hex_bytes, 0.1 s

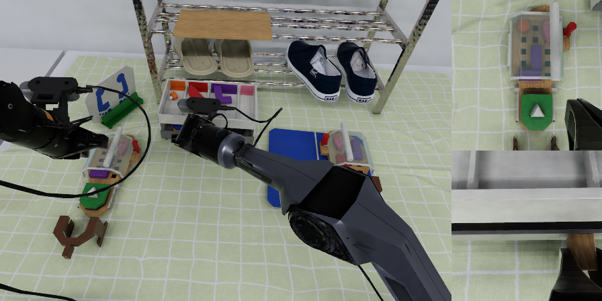R -36 548 482, 3 80 60, 100 2 -7, 16. L -254 418 346, 5 89 45, 100 -3 -5, 0. Camera 579, 2 77 64, 100 -2 0

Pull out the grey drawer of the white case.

800800800800800800FFF8D784E91080A788801FFF
